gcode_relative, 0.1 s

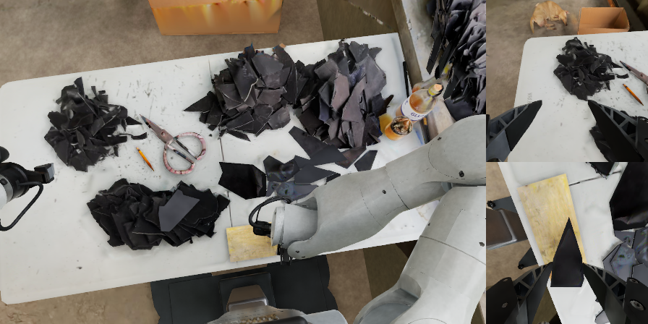R 187 -127 52, 1 0 -100, 96 -29 1, 50. L 431 453 144, 49 -4 -87, -9 -100 0, 78. Camera 158 -10 987, 24 -4 -97, -16 -99 0

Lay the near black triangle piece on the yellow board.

T1 G91 G1 X-0.7 Y6.8 Z-7.0 A0.3 B-0.2 C0.8 S43.8
T2 G91 G1 X0.0 Y0.0 Z0.0 A0.0 B0.0 C0.0 S78.6
